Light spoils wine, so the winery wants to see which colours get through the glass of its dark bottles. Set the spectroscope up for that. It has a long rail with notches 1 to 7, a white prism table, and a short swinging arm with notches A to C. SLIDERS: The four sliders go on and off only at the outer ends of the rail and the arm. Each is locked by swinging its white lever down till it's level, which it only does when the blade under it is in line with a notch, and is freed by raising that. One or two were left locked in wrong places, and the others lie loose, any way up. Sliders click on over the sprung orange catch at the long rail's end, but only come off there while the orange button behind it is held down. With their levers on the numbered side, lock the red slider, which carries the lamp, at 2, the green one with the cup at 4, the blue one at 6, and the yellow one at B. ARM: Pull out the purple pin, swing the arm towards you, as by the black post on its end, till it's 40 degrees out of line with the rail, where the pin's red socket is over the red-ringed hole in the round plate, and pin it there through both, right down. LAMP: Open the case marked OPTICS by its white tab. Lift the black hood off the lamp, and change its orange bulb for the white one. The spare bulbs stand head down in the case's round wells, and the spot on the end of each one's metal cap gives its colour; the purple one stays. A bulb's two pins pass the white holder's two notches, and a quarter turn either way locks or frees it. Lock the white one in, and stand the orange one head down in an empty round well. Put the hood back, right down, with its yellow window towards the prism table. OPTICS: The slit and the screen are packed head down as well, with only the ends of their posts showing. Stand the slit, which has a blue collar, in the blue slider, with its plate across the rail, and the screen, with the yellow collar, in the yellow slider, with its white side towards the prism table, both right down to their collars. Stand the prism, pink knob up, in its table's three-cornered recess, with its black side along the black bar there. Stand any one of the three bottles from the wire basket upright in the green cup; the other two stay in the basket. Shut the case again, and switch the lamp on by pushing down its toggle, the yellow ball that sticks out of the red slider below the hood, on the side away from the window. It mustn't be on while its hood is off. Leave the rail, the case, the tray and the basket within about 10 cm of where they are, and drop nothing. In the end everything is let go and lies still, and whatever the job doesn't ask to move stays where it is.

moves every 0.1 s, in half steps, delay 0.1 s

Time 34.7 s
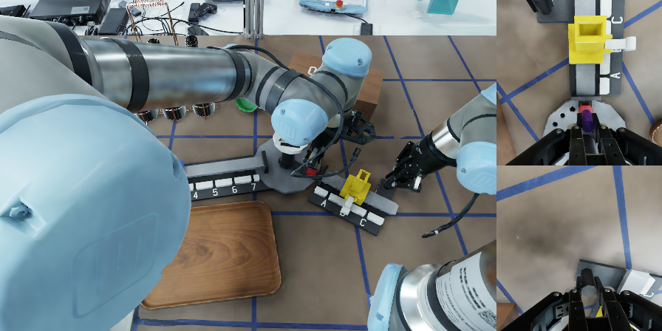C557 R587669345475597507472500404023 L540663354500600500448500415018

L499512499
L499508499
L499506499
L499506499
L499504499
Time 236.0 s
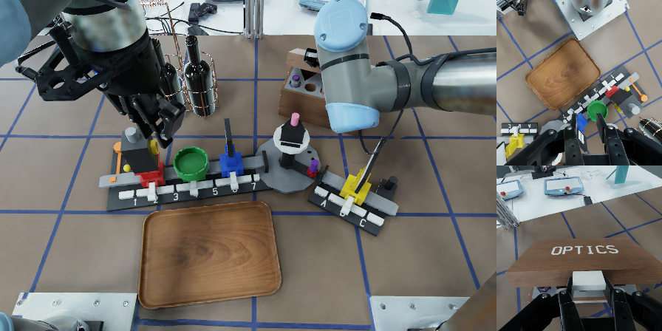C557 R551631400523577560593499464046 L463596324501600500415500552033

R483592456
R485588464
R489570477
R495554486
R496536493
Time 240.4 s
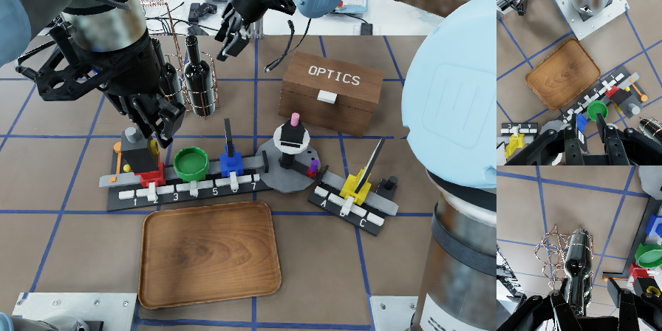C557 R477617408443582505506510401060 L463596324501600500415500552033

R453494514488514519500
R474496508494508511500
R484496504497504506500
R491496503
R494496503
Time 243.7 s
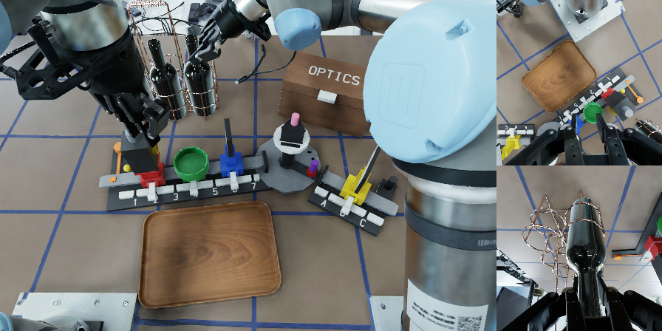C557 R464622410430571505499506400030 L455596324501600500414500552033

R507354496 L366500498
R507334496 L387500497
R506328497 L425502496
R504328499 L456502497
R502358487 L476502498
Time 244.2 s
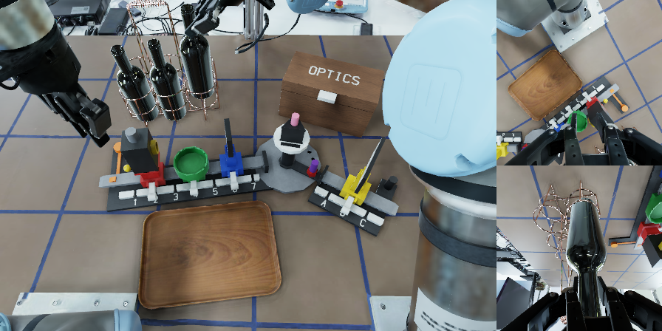C557 R465601410430571505499506400030 L437596324501600500414500552033

R499390476500498500490 L490502498
R496426435499494499490 L496500498
R493454397499492496490
R492470351497488494490
R490484317495486491490
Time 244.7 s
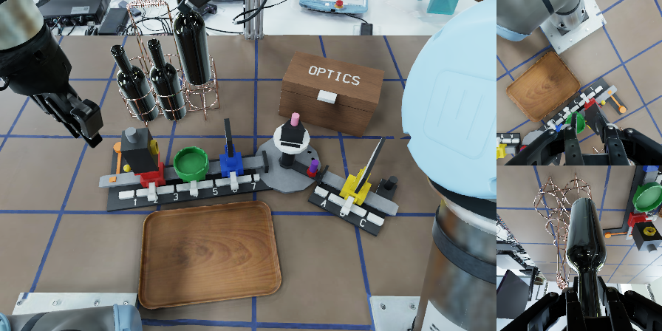C557 R464588402430572503502505400030 L436596324501600500414500552033

R488488294495484491490
R487492279493482490490
R488498286495482491490
R488506294495482491490
R491540333496486493490
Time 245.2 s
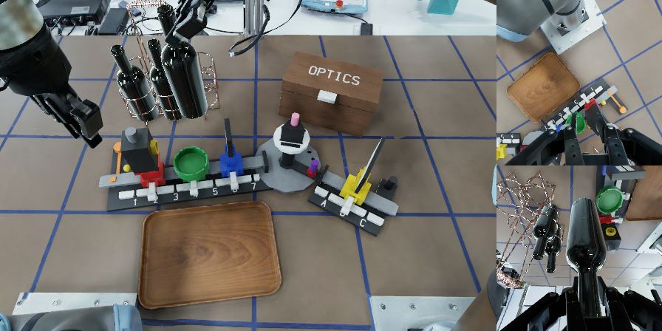C557 R462588371434575494510501401030 L436596324501600500415501552033

R494572368497490494490
R496582411499494496490
R499580443
R500556467
R500534483
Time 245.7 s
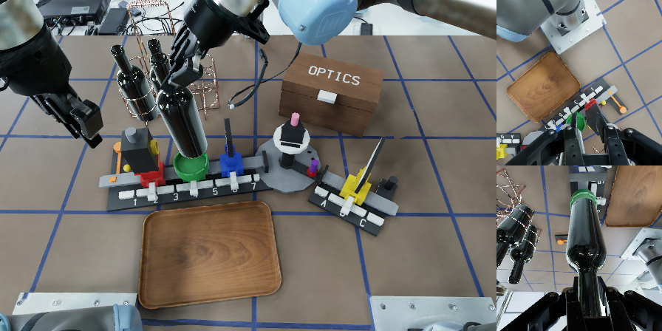C557 R461599355437577490515499401030 L436596324501600500415501552033

R500516492
R499504496
hold
R500494500
R500494500
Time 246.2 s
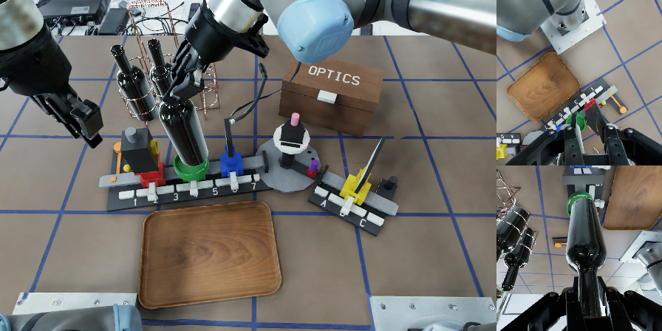C557 R461601354437577490515500401030 L436596324501600500415501552033

R501494501
R501496501
hold
hold
hold
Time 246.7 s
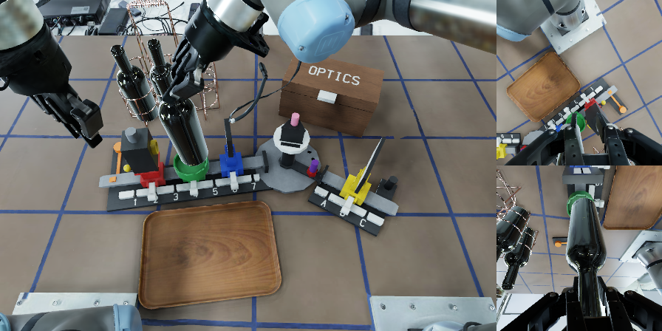C557 R461601353437577490515500401030 L436596324501600500415500552033

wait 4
R500504500501498504490
R499508501501498507490
R499510501501498510490
R500514500501500513490
R500518500503500511490
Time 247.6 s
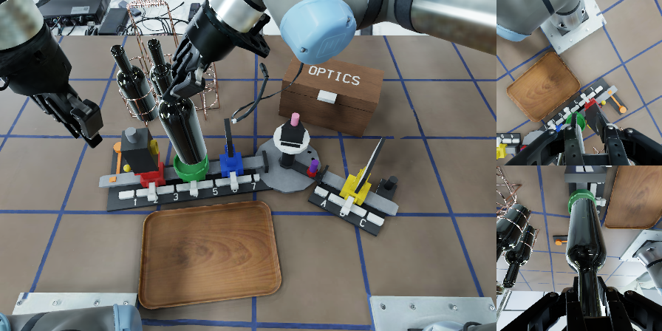C557 R461601354434575490516501401030 L436596324501600500415500552033

R500524500501500510490
R500526500501500507490
R500528500
R500532500
R500534500
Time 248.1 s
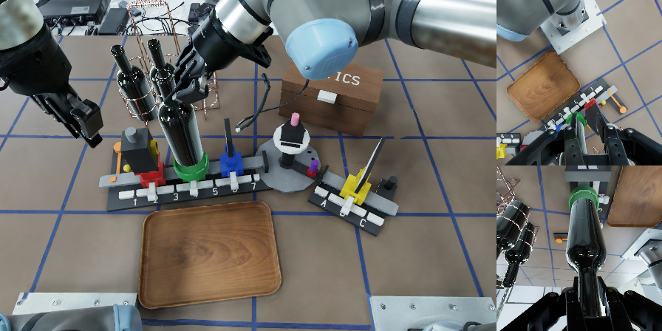C557 R461604354431572491515503401030 L436596324501600500415500552033

R500538500
R500540500
R501536499
R501532499
R501524499
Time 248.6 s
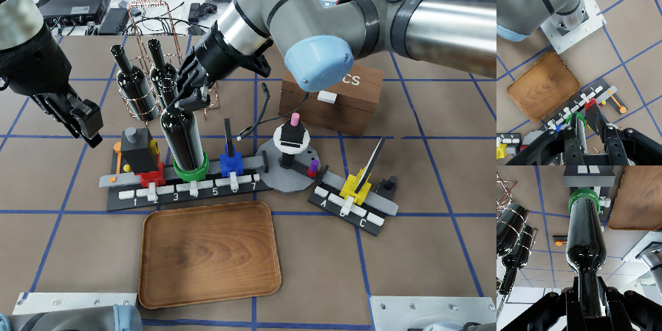C557 R461609354431572491515503401030 L436596324501600500415500552033

R500516500
R500510500
R500508500
R500506500
R500504500
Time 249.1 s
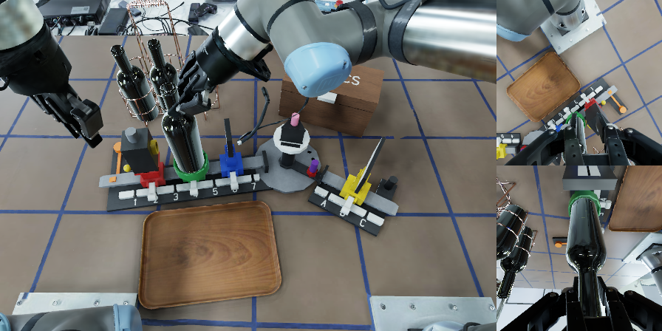C557 R461611354431572491515503401030 L436596324501600500415500552033

hold
hold
hold
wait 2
R501500499499500499530 L494514500496490498468
R501500499499500499530 L490528501492482497468
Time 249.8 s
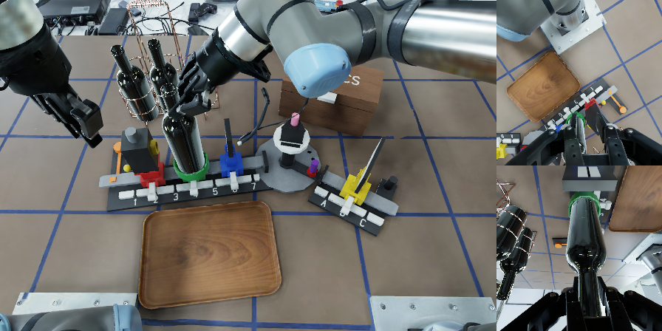C557 R461612354431572491515502401030 L436596324501600500414500552033

R506494500500500500530 L477566505479452489468
R510488502500500500530 L467602506468428484490
R527468505500500500529 L453638509458398476480
R545448507501500501511 L445666511448378472495
R563428509 L439682511443366469500
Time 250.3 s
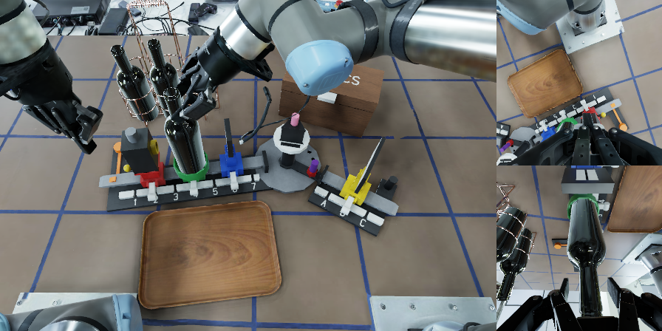C557 R463610354431572490515501401060 L431609325510599488403513520001

R578414509 L436692514440358466500
R572422509 L436692514440358466500
R562432507 L437688515442358467500
R544452506 L448664521444368470500
R525470504 L458640529448376472500
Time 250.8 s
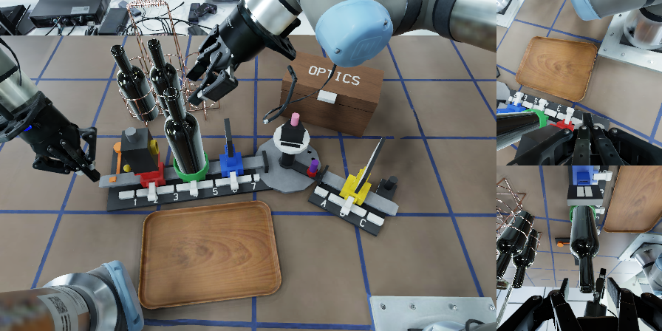C557 R473599355431572491515502401060 L422638328541588477419523446001

R514482503 L476598547450384473500
R507490502 L490564568453390473500
R504494502 L507524592454392475500
R501496501 L521494612454394475500
L524480607461410479500
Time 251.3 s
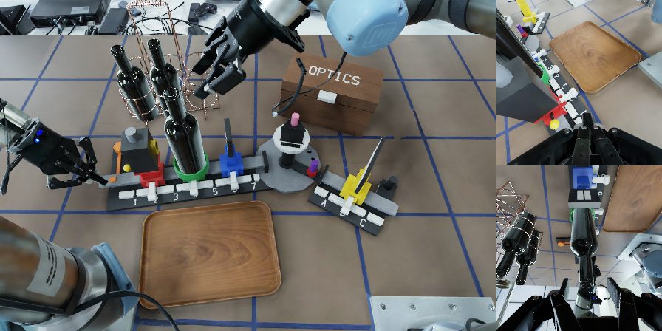C557 R475597356431572491515502401060 L420649337563576488468512406001

L523474594469428482500
L516480567481452488500
L510486543487470493500
L506492524493484496500
L503496511496492498500
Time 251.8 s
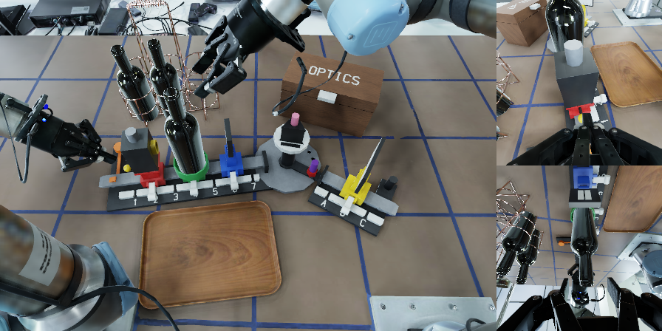C557 R475597356431572491515502401060 L422646348571571499497501400001

L501498507
L500498503
hold
hold
hold
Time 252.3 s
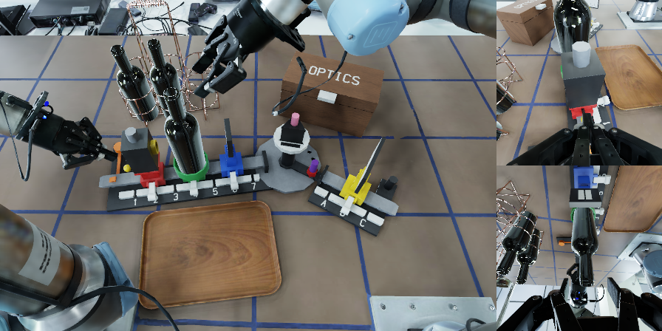C557 R475597356431572491515502401060 L423646349571570500500500400001

hold
L510510499
L518518499
L528534498
L538546497
L530552497
L518554496
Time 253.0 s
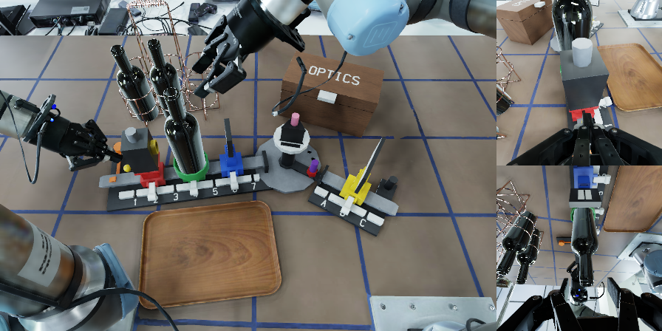C557 R475597356431572491515502401060 L426650349571571500499500400001

L510556496
L502556496
L503552497
L504548496
L506538497
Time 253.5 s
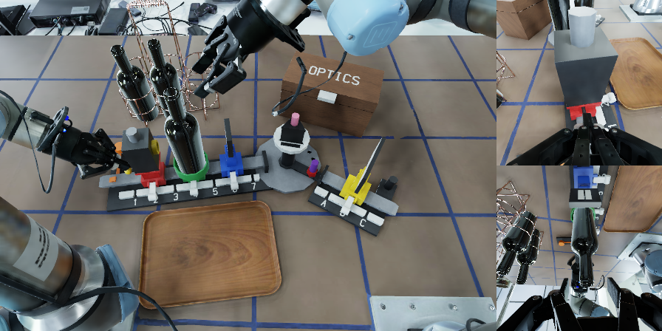C557 R475597356431572491515502401060 L427658349571571500499500400001

L506530497
L506522497
L503514497
L503508497
L503504497
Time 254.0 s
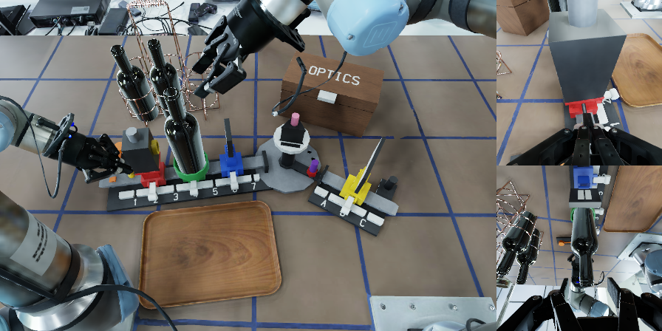C557 R475597356431572491515502401060 L427661349571571500499500400001

L503504497
L503502497
L503502497
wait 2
L494486497
L489472497
L470440498500502500540
L452410501501502501540
L435382504501502501540
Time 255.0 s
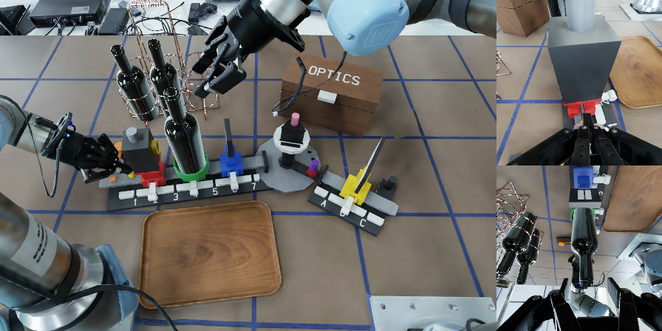C557 R475597356431572491515502401060 L426657348571570499499499400001

L424364503501500501540
L431376502501500501540
L439392500501500501533
L458426499501500501520
L473452501501500501519
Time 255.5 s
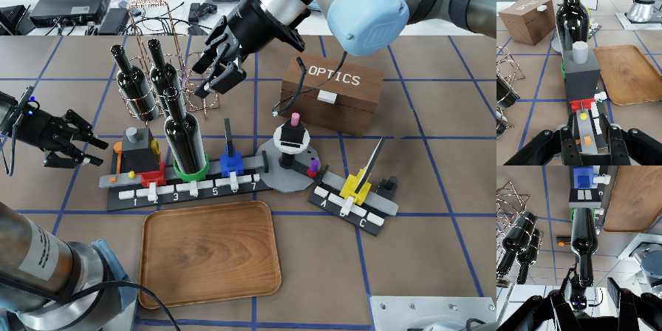C557 R475597356431572491515502401060 L416640348571570499499499400049

L484474501503500500511
L490486501
L493492501
L496494501
L497494503
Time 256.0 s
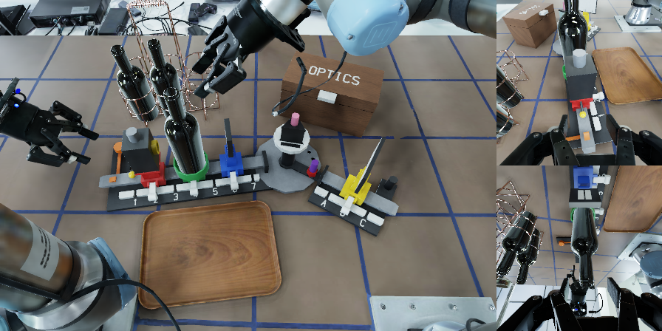C557 R475597356431572491515502401060 L414637348571570499499500400060

L499496501
hold
hold
hold
hold
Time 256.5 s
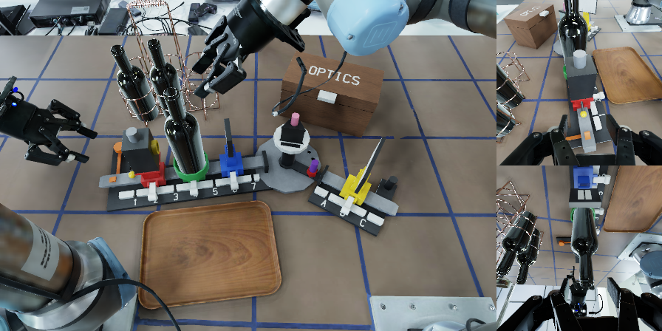C557 R475597356431572491515502401060 L414637349571570500499501400060

hold
hold
hold
hold
hold
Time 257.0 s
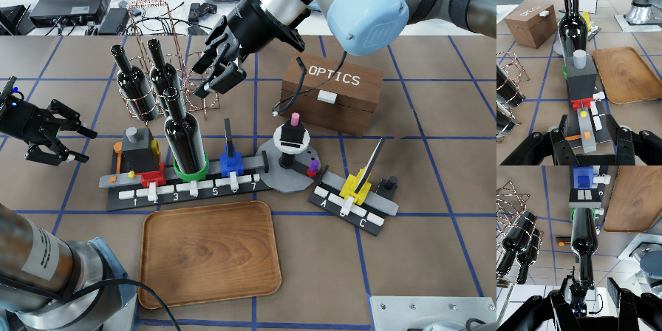C557 R475597356431572491515502401060 L414637349571571500499501400060

hold
hold
hold
hold
hold
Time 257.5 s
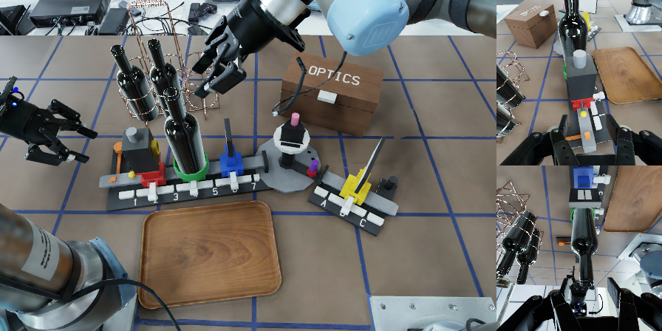C557 R475597356431572491515502401060 L414637349571571500499501400060

done
